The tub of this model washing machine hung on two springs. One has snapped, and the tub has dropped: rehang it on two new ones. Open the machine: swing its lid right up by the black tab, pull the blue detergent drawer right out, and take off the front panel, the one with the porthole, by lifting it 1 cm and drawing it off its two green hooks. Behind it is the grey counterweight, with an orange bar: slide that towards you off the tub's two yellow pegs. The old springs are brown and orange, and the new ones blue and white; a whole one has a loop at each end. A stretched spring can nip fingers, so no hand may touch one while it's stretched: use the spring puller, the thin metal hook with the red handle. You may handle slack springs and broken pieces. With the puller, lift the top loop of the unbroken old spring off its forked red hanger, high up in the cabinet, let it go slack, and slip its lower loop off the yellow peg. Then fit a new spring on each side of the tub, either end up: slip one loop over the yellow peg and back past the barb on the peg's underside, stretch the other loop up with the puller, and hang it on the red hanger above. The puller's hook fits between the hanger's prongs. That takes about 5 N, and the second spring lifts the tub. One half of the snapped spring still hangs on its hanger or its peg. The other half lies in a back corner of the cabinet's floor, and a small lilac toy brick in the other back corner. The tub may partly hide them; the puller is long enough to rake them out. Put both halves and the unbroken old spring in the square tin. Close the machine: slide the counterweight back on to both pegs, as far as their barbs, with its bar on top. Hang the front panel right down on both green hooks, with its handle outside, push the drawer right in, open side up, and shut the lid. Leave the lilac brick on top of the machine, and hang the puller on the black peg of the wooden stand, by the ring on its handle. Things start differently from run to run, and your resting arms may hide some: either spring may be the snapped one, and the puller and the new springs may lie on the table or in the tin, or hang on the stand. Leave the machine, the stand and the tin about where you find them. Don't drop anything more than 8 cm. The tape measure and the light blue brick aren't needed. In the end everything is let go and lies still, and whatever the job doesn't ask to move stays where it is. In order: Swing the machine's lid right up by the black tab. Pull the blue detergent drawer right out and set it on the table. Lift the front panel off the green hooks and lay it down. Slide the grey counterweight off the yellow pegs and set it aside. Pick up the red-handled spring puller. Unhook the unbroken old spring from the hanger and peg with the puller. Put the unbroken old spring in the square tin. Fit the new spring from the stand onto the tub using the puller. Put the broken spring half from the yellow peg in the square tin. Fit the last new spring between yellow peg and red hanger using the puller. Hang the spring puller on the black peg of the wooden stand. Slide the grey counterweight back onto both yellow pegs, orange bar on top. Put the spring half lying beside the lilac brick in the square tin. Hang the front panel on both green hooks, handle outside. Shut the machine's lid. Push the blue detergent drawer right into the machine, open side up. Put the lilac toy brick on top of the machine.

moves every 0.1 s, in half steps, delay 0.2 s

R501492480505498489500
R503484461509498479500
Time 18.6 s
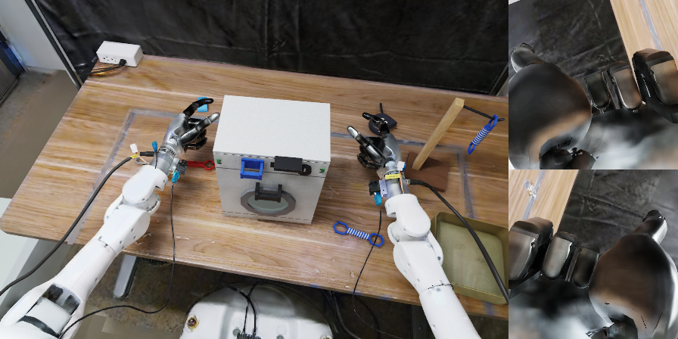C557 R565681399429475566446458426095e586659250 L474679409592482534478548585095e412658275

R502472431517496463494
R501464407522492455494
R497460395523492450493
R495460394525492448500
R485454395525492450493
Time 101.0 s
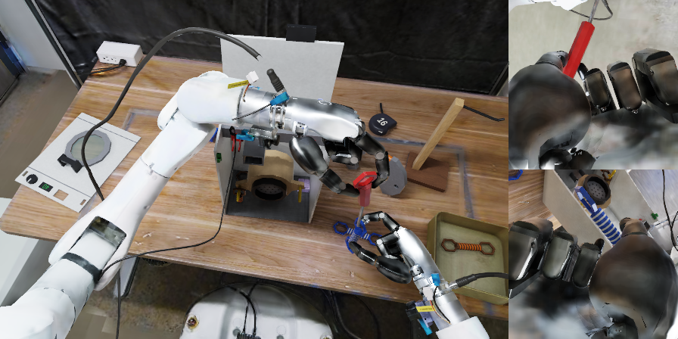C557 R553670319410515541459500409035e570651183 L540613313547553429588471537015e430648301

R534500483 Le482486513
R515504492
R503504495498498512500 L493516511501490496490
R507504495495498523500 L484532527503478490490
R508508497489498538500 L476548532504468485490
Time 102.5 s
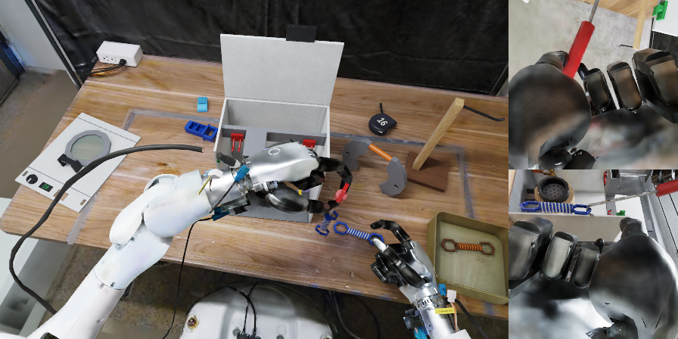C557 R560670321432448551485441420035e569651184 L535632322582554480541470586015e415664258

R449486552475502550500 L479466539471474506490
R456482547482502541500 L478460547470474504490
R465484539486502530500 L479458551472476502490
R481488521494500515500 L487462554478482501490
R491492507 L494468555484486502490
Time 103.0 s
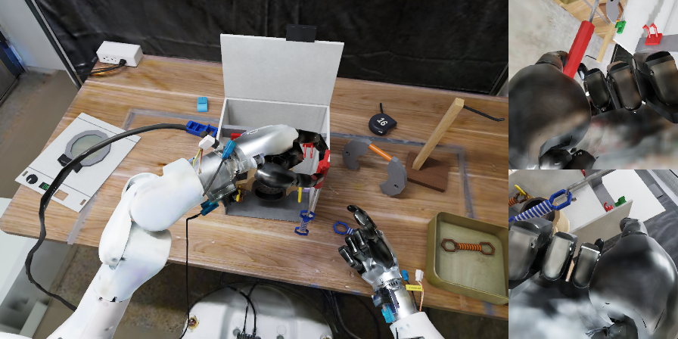C557 R551668331454438564508426434035e566654185 L528628333583554485520497598015e422666260

L501480552494494503490
L509488549
L508498531
L504498514
L504498501
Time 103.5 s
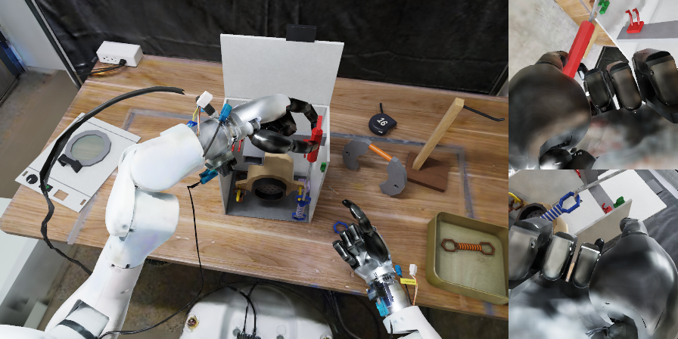C557 R549667333456437564511425435035e565655187 L527624345583553486512508599015e428663274

L504498499
hold
hold
hold
hold
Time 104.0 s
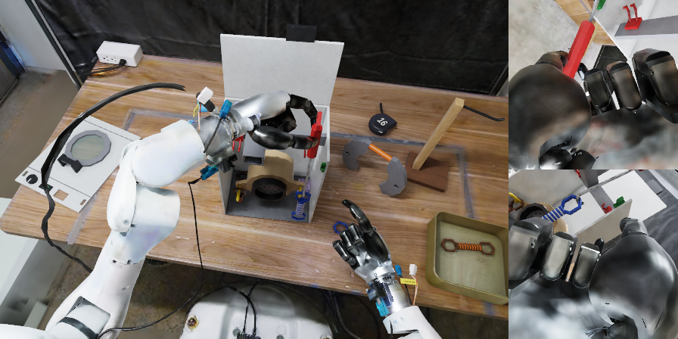C557 R549667333456437564511425435035e565655187 L527623346583553486511507599015e428663275

hold
hold
hold
hold
hold
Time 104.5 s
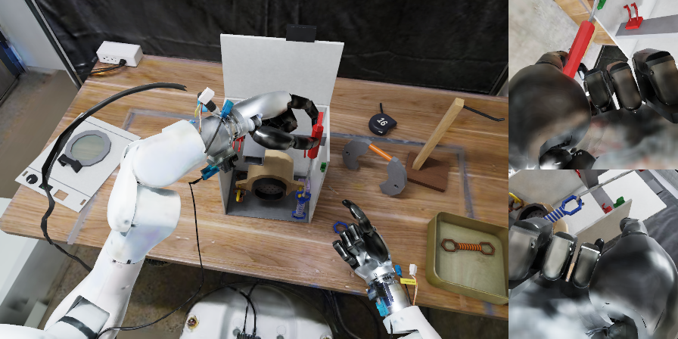C557 R549667333456437564511425435035e565655187 L527623346583554486512507599015e428663276

hold
hold
hold
hold
hold
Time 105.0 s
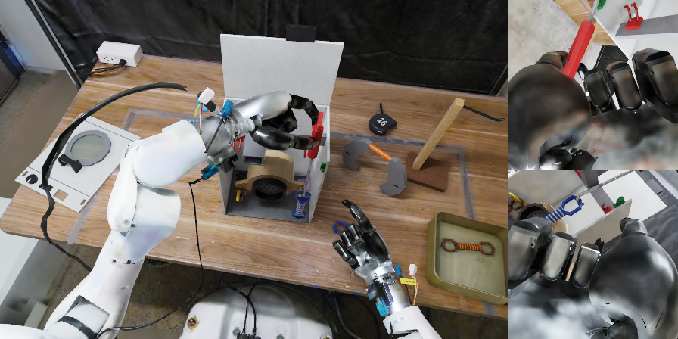C557 R549667333456437564511425435035e565655187 L527623346583554486512507599015e428663276

hold
hold
hold
hold
hold
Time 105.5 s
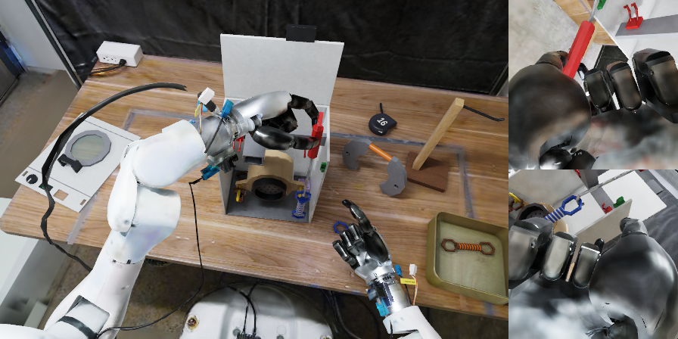C557 R549667333456437564511425435035e565655187 L527623346583554486512507599015e428663276

hold
hold
hold
hold
hold
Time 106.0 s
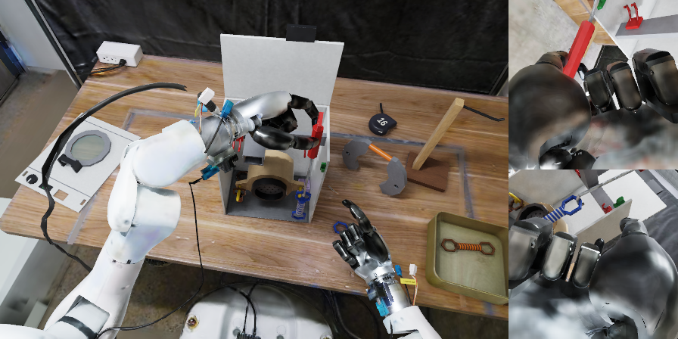C557 R549667333456437564511425435035e565655187 L527623346583554486512507599015e428663276

hold
hold
hold
hold
hold
hold
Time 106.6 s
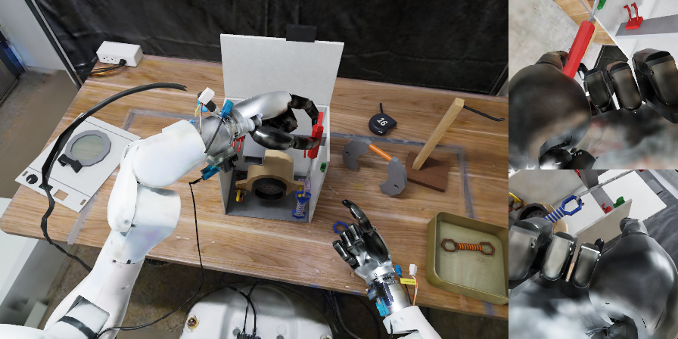C557 R549667333456437564511425435035e565655187 L527623346583554486512507599015e428663276

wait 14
L500498512
L501498524
L499498536
L500496540
L500496542
L502498544
L502498542
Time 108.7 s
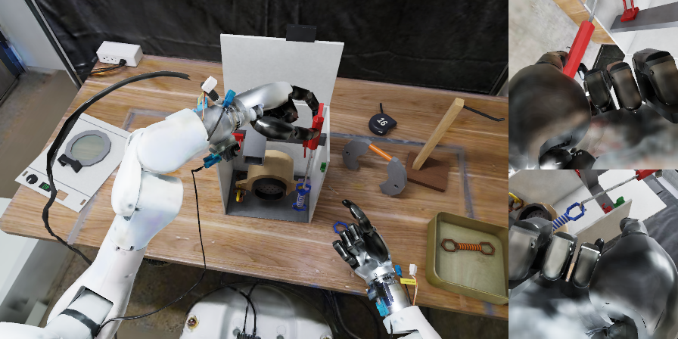C557 R549667333456437564511425435035e565655187 L528623352583554486512507599015e429662279

L502498540
L501498534
L500498528
L501498524
L501498524
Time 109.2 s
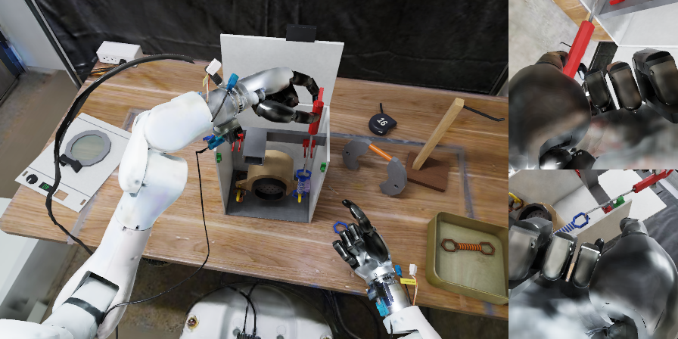C557 R549667333456437564511425435035e565655187 L529623361583554486512507599015e431660284

L500498516
L497498508
hold
hold
L498486500
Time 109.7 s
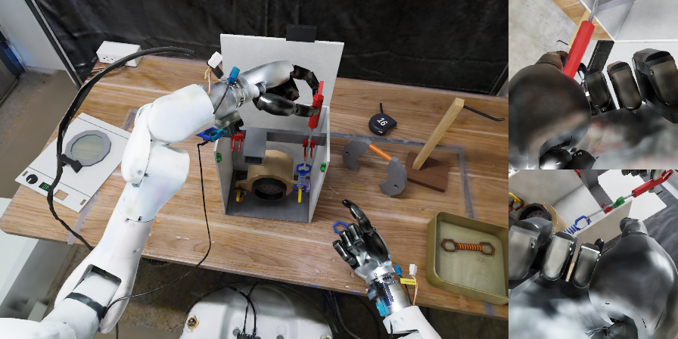C557 R549667333456437564511425435035e565655187 L529623364583554486512507599015e431659286

L500474500
L500464498
L499462496
L499474480
L499480466
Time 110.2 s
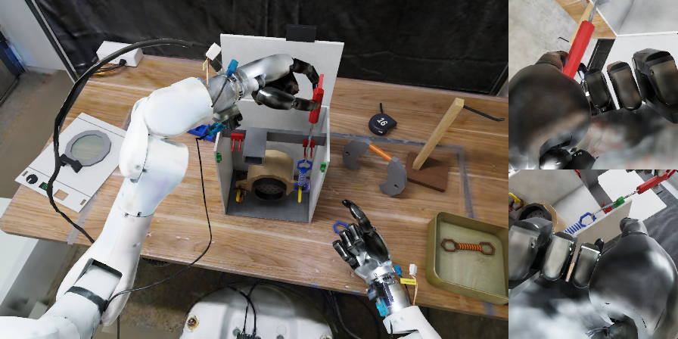C557 R549667333456437564511425435035e565655187 L529619364583554486512508599015e432657289

L500484458
L498482460
L500472474
L500462488
L501456496
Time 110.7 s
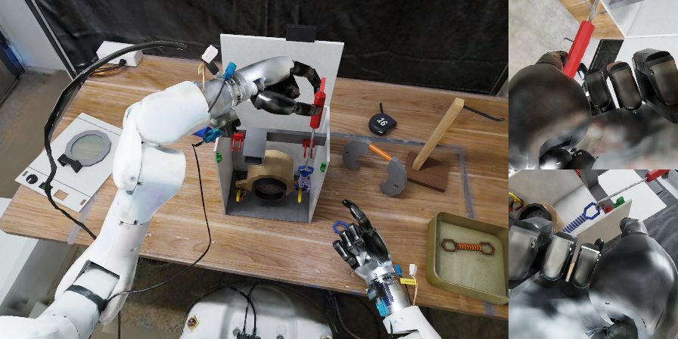C557 R549667333456437564511425435035e565655187 L528615357583554486511508599015e432657290

L502454498
L502468498e489482524
L500482498e488490512
L498492498
L500492498
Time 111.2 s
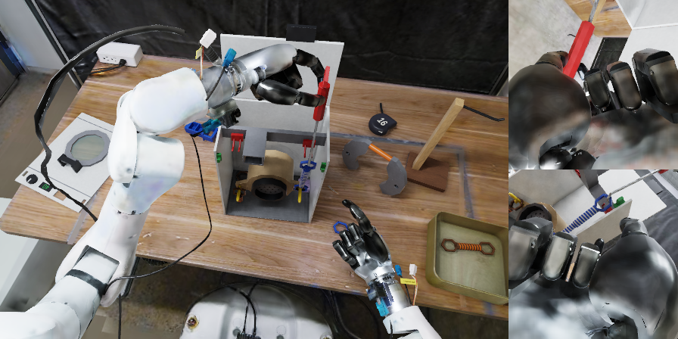C557 R549667333456437564511425435035e565655187 L528609357583554486512508599015e432653295

L502492498
L500492498
L500494498
L500496498
hold
hold
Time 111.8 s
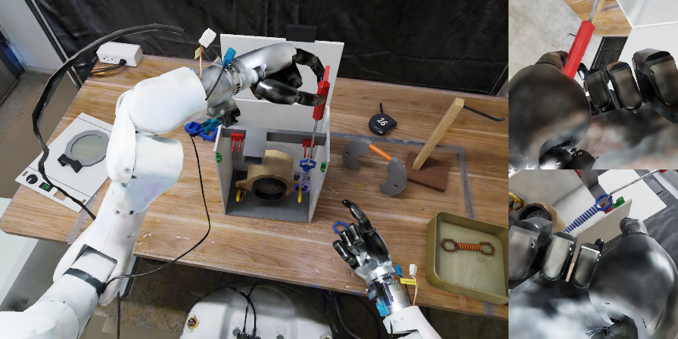C557 R549667333456437564511425435036e565655187 L528608356583554486512507599015e431652296

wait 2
L501500508
L502502516
L501502522
L501502524
L502500526e492488513
L501502524e490488514
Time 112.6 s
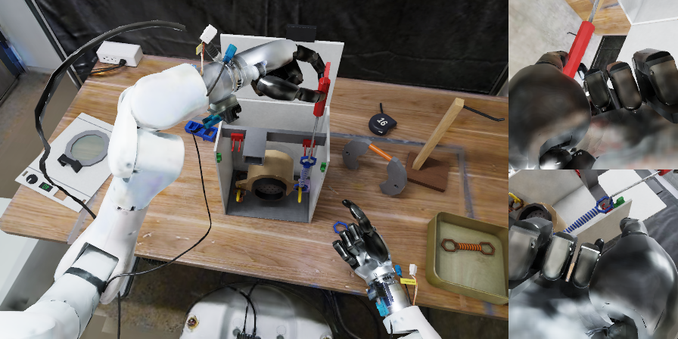C557 R549667333456437564511425435036e565655187 L529608359583554486512507599015e431652296

L499502518
L499504508
L501512504
L501520504
L498530502
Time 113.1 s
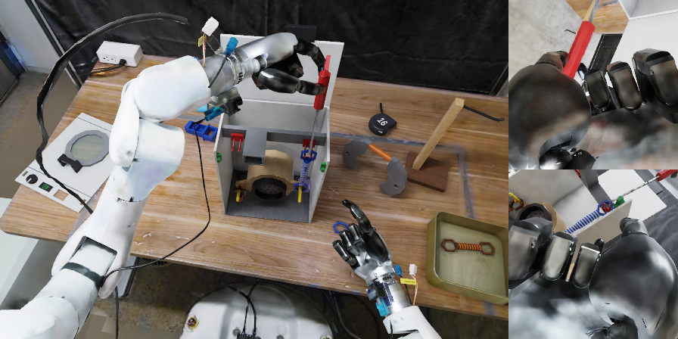C557 R549667333456437564511425435036e565655187 L529608362583554486512507599015e430651298

L498532502
L499532504
L499534504
L498528502
L498520500
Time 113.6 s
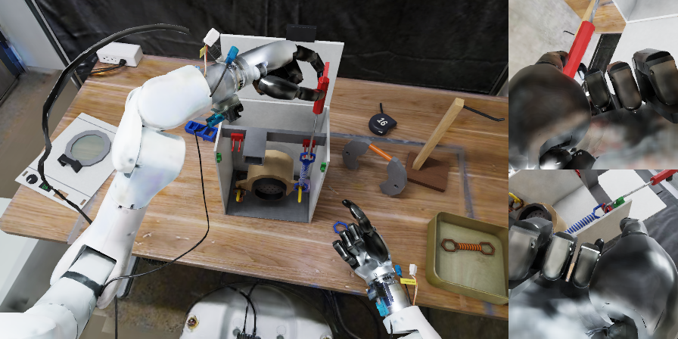C557 R549667333456437564511425435036e565655187 L529612362584553487512505599015e430653294

L498514486
L496514472
L496514460
L498514456
L498514456
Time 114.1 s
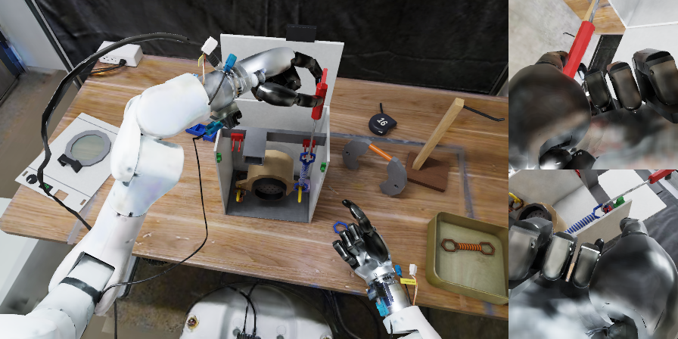C557 R549667333456437564511425435036e565655187 L528613360584553487511506599015e429655292

L498514458
L498516474
L500514488
L502514498
L502512498
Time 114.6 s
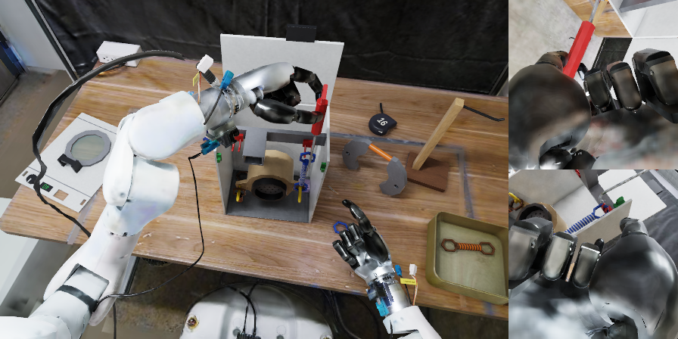C557 R549667333456437564511425435036e565655187 L528613351584553487512506599015e427657288

L500514498
L500512498
L500510500
L500506500
L500504500
hold
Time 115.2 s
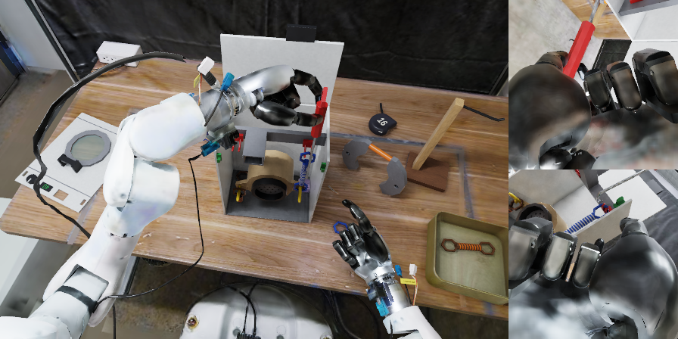C557 R549667333456437564511425435036e565655187 L528614351583553487512506599015e427657288

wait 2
R475502497497494490500
R451504497493488479500
R414506494491480465500
R390508493490474455500
R380504491495472448500
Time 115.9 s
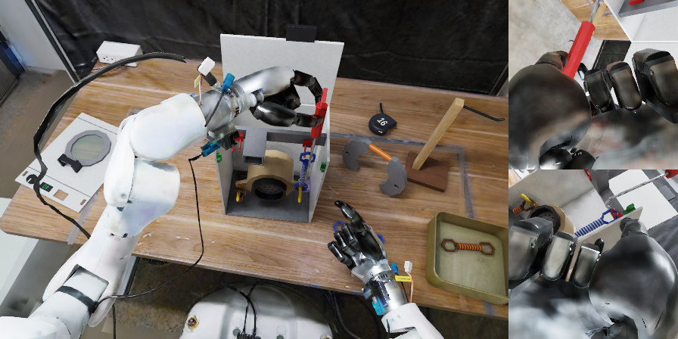C557 R543669333447445564506422438036e567654187 L528615351583554486512507599015e427657288

R380500491500472445500
R386498492511476446500
R390496491517476447500
R400498490523480450500
R408500491527482450500
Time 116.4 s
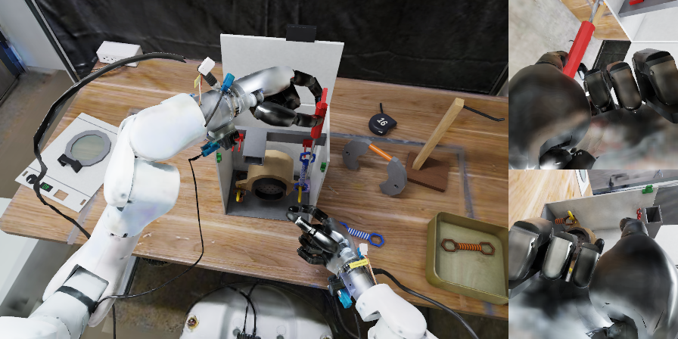C557 R517672332416480551480425437036e578654193 L528615351583554486512507599015e427657288

R418502489532484453500
R426502490536484457500
R436504489539484458500
R442510490539486458500
R450510491541488460500
